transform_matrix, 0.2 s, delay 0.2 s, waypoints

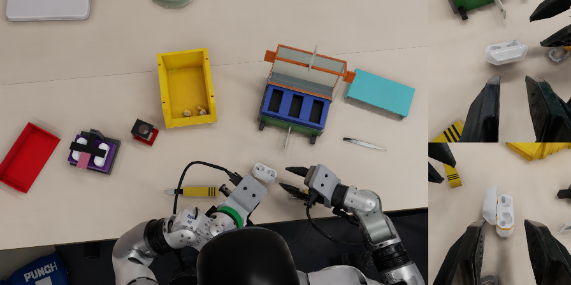R 219 -150 64, 54 75 -39, 81 -59 0, 33. L 201 -70 84, 48 -59 -65, -78 -63 0, 21. Camera 92 33 930, 26 -5 -96, -18 -98 0
right matrix: 0.225 0.809 0.543 0.219 0.315 -0.588 0.745 -0.150 0.922 0.004 -0.387 0.064; gripper: 0.033
left matrix: 0.405 -0.777 0.481 0.201 -0.506 -0.629 -0.590 -0.070 0.761 -0.004 -0.648 0.084; gripper: 0.021

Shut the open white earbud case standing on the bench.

right matrix: 0.226 0.800 0.555 0.223 0.312 -0.599 0.737 -0.149 0.923 0.007 -0.385 0.031; gripper: 0.034
left matrix: 0.410 -0.778 0.477 0.200 -0.504 -0.629 -0.592 -0.071 0.760 0.002 -0.650 0.084
